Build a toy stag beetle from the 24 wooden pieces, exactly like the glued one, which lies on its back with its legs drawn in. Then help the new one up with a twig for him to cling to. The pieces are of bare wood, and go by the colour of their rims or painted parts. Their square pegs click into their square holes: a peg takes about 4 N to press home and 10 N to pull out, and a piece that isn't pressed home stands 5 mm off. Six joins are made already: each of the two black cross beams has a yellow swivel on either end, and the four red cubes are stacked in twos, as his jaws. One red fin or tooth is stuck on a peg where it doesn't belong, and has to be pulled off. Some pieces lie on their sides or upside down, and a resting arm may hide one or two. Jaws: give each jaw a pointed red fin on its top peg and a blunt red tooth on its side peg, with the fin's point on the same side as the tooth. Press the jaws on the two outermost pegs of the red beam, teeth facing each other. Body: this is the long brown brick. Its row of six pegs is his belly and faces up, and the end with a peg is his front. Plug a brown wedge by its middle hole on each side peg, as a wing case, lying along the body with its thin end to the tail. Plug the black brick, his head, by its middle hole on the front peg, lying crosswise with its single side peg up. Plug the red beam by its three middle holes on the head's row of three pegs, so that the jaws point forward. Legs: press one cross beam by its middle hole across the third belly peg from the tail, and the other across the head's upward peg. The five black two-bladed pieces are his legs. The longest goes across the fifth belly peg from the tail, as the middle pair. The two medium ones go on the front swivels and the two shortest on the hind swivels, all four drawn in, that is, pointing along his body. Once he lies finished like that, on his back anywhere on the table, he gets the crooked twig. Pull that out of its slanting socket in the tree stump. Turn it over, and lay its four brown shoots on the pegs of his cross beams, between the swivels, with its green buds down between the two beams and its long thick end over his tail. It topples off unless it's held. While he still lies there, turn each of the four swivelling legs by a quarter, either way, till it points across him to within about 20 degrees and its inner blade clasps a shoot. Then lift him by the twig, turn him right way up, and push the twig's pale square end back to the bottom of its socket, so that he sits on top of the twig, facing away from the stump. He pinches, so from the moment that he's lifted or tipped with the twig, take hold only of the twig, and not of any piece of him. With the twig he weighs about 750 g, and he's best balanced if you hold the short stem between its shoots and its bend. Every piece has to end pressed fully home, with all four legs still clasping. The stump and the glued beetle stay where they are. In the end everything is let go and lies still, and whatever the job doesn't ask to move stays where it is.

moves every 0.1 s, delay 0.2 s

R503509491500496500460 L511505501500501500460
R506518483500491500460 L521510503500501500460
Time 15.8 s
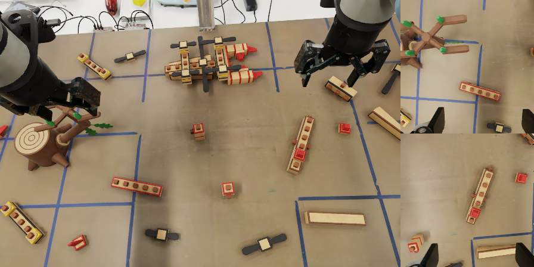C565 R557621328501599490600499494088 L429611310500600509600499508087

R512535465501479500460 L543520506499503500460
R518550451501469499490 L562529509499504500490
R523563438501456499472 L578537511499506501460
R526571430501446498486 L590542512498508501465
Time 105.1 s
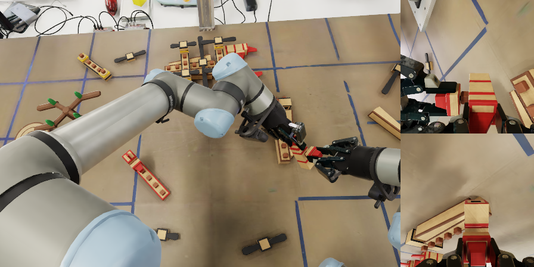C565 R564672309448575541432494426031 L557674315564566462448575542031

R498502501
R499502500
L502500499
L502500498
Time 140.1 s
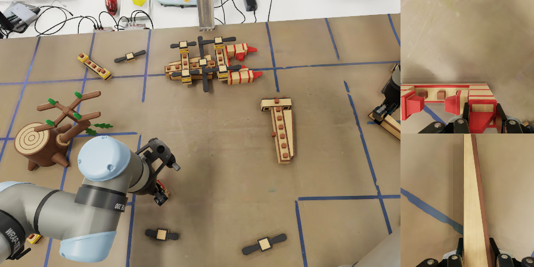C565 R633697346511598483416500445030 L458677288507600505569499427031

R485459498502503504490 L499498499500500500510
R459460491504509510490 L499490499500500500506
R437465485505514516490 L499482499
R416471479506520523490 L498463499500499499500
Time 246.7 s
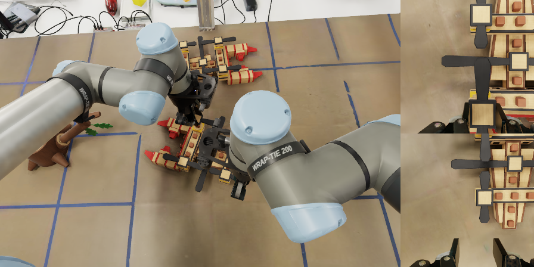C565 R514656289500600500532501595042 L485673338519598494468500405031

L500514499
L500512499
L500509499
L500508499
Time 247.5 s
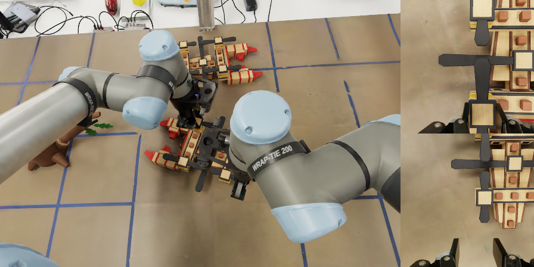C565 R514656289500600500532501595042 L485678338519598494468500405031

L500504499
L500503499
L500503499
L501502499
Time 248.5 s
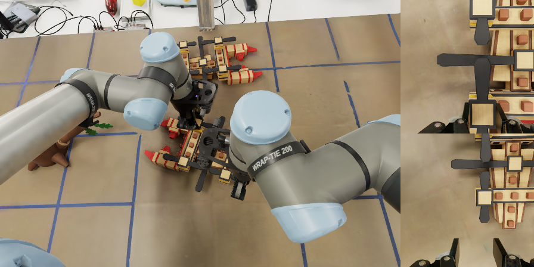C565 R514656289500600500532501595042 L485679338519598493468500405031

L500505500
L500506500
L500506501
L500505500
L500504500
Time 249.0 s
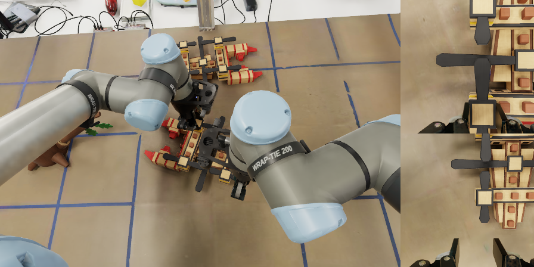C565 R514656289500600499532501595042 L485680338519598493468500405031

L500502500
hold
hold
hold
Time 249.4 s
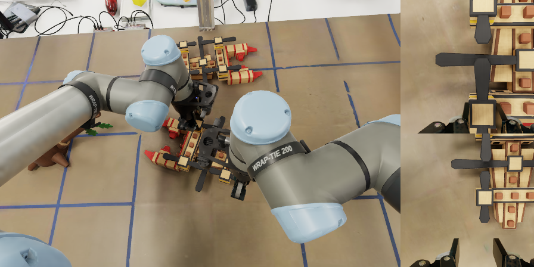C565 R514656289500600499532501595042 L485681338519598494468500405031

hold
L500501500
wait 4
L499499500500501500514
L500498500500501500510
L500498500500501500510
L500498500500500500510
L498491501500500500506
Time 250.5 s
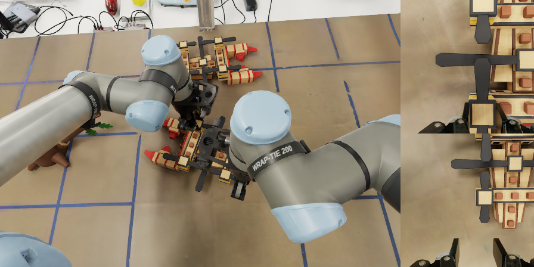C565 R514656289500600499532501595042 L485681338519598493468500405036

L497485502
L494470502500498499500
L491455503500496497500
L490452494496484487500
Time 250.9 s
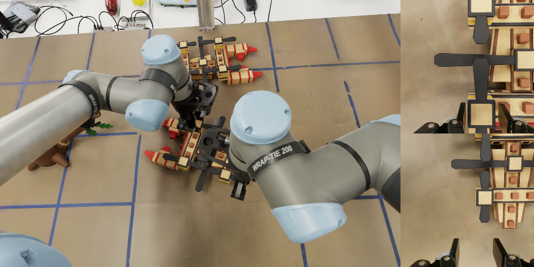C565 R514656289500600499532501595042 L485680338518598493467499405041

L490452485492472478500
L492454474486462470500
L493456465482455464500
L496453461477453462500
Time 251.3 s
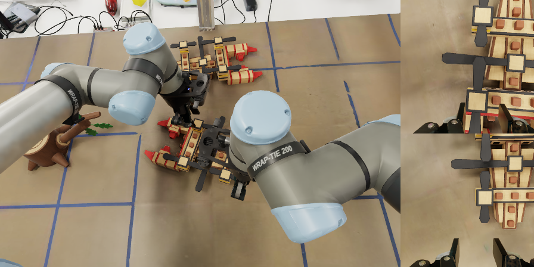C565 R514656289500600499532501595042 L483669336531595492482498402041

L498450459474453460500
L500445459470454459500
L501441460468456458500
L501437464466458458500
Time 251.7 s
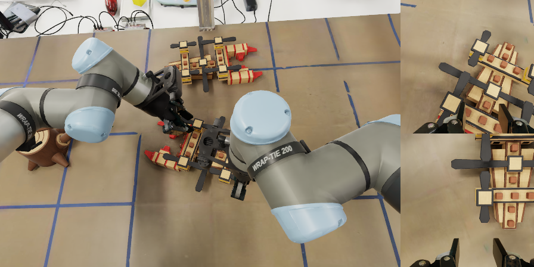C565 R514656289500600499532501595042 L482658326562578494517479404041

L500434468464460457500
L497432475463462456500
L493430480462463456500
L488430487461465455500
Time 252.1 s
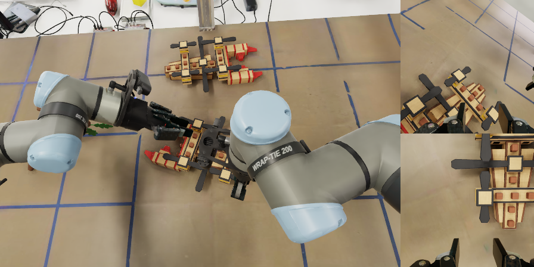C565 R514656289500600499532501595042 L483644317586551501534444424041

L483429493461467454500
L475431499460469453500
L469433504461470452500
L460438510461471451500
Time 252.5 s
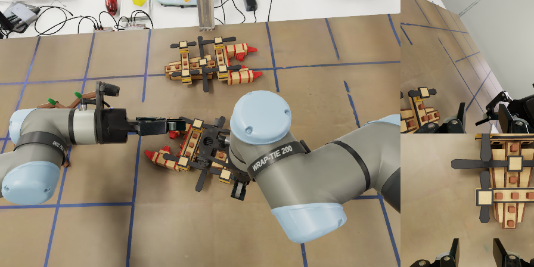C565 R514656289500600499532501595042 L480627314597518517524413457041

L453443514462472450500
L445450518462473449500
L438456521463474448500
L430466523464474447500
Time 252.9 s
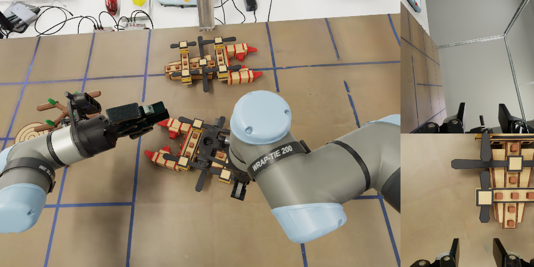C565 R514656289500600499532501595042 L471612316591488540491401491041

L423474524465474446500
L416485523466474446500
L411495522466473446500
L407508518467473446500
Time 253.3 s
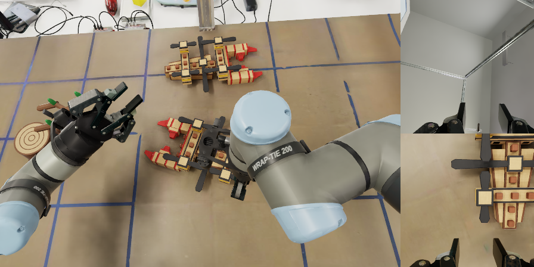C565 R514656289500600499532501595042 L455604322569468564449415513041

L405519514468472446500
L405533508468471446500
L405543502468469447500
L409557492467468448500
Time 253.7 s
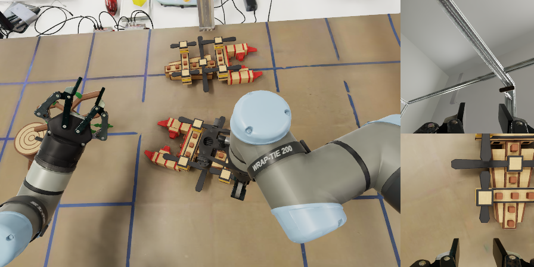C565 R514656289500600499532501595042 L433605327536465586414451516041

L413567483466467450500
L431580478470471459500
L447590476474476467500
L467588481482484478500
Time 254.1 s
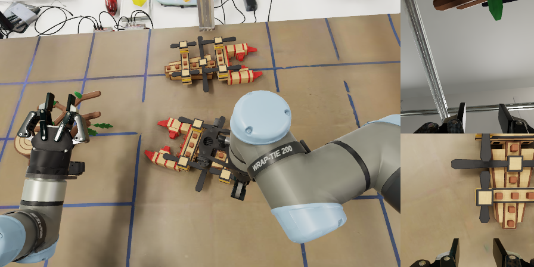C565 R514656289500600499532501595042 L411619325500483599400495499041

L481585486489490487500
L490569492494495493500
L495554495497497497500
L498536497
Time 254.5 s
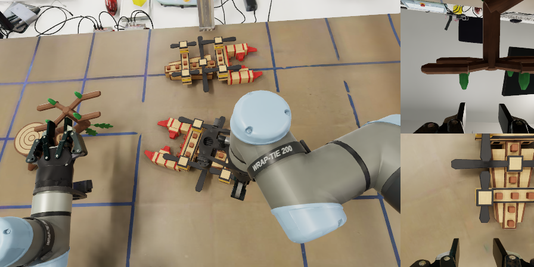C565 R514656289500600499532501595042 L403640321485499599402511485041

L499521498
L500511499
L500505499
L500502500
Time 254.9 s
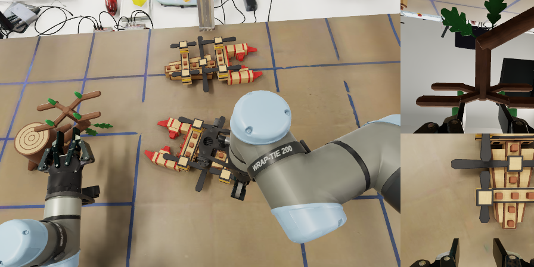C565 R514656289500600499532501595042 L403648320484500599402512484041

hold
hold
hold
hold
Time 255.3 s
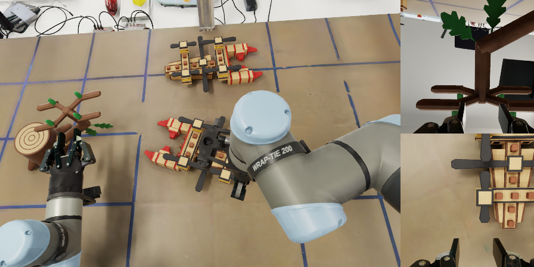C565 R514656289500600499532501595042 L403649320484500599402512484041

L500505501
L499511503
L498522509
L497532515
L495530528
L494526538
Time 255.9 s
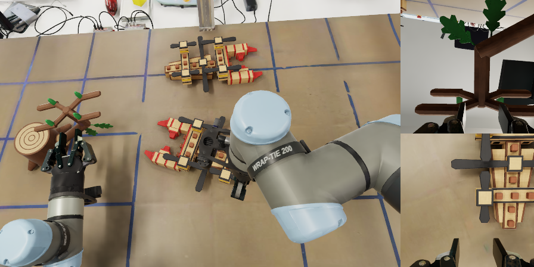C565 R514656289500600499532501595042 L402652322484500599402512484041

L493517542
L493510542
L494506536
L495503530
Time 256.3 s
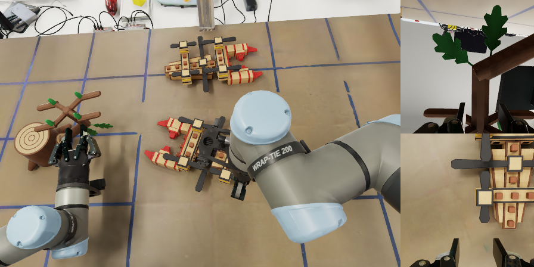C565 R514656289500600499532501595042 L401658330484500599402512484041

L497501521
L498500513
L499500508
L500500504
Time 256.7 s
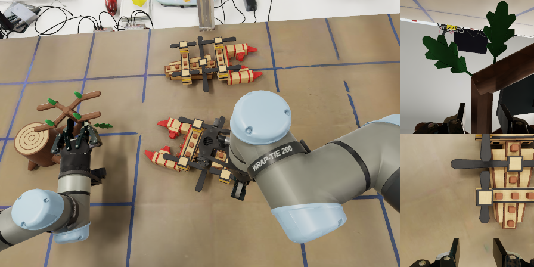C565 R514656289500600499532501595042 L400659337484500599402512484041

L500500502
hold
hold
L500500501500500500460
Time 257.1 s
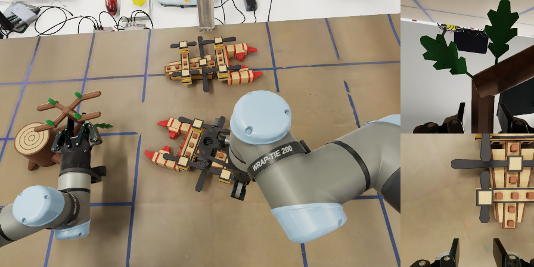C565 R514656289500600499532501595042 L400659338484500599402512484041

L500500500500500501460
L500500500500500500460
hold
L500500500500500500474
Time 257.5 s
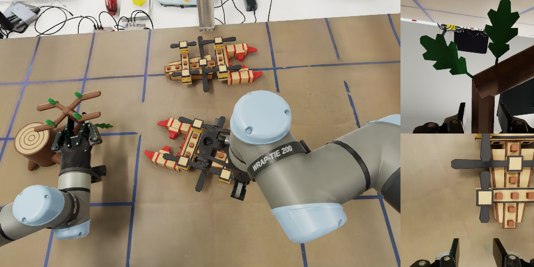C565 R514656289500600499532501595042 L400659338484500599402512484026

L499500500500500500475
L499500500500500500475
hold
hold
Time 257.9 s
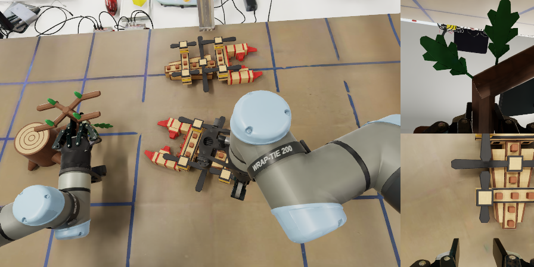C565 R514656289500600499532501595042 L400659338484500599402512484025

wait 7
L501499500
L503498500
L506495500
L509493501
L513490502
L515489503
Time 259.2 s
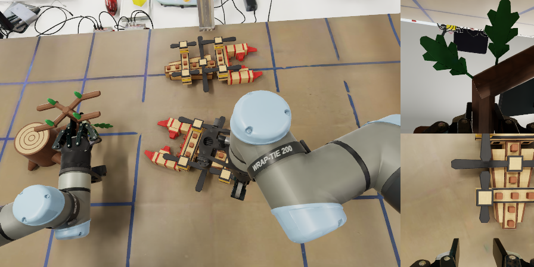C565 R514656289500600499532501595042 L400659338484501599402512484025

L516488503
L517487503
L517487503
L518486503
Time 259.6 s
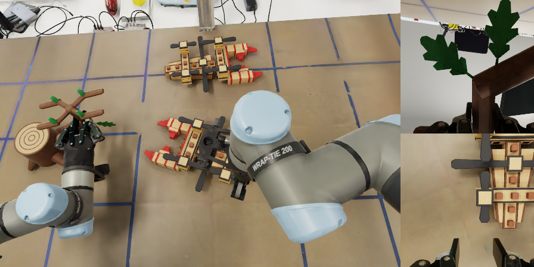C565 R514656289500600499532501595042 L404656338484501599402512484025

L514489503
L510492502
L506495501
L503497501
